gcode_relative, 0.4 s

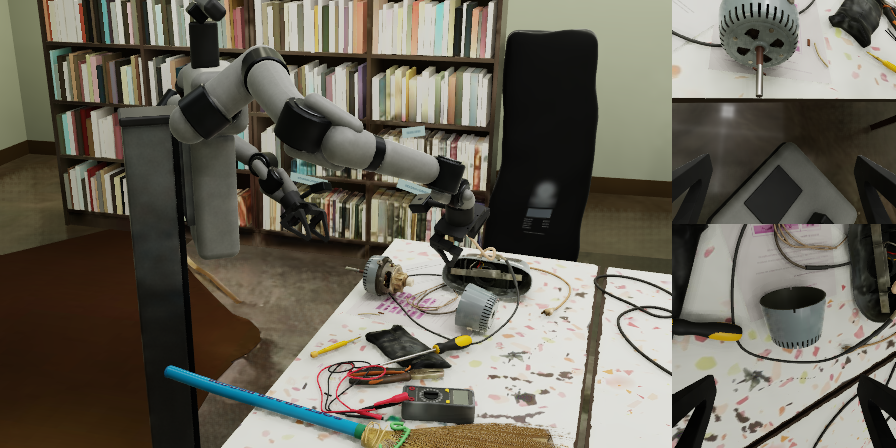R 499 -304 227, 24 36 -90, 75 52 41, 89. L 301 111 121, 36 -71 -61, -69 -64 34, 89. Base. Camera -179 -1662 826, 27 90 -34, 96 -29 0

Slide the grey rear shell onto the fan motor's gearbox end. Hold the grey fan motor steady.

T1 G91 G1 X0.0 Y0.0 Z0.0 A0.0 B0.0 C0.0 S89.0
M100 (base) 14.5 -13.2 1.4
